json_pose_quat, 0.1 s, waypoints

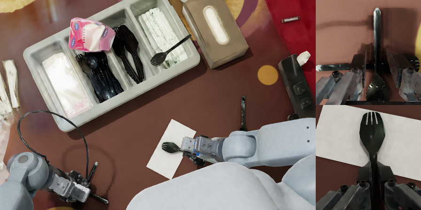R 207 -103 20, 24 38 -89, 85 -52 0, 9. L 184 233 32, -29 -30 -91, -71 70 -1, 28. Camera 96 30 1449, 19 -7 -98, -34 -94 0
{"right": {"position": [0.207, -0.103, 0.020], "rotation": [0.112, -0.848, -0.477, -0.203], "gripper": 0.009}, "left": {"position": [0.184, 0.233, 0.032], "rotation": [0.196, 0.375, -0.902, 0.085], "gripper": 0.028}}

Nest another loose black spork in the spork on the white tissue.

{"right": {"position": [0.205, -0.105, 0.014], "rotation": [0.111, -0.849, -0.477, -0.200], "gripper": 0.000}, "left": {"position": [0.179, 0.231, 0.018], "rotation": [0.197, 0.373, -0.903, 0.084], "gripper": 0.022}}
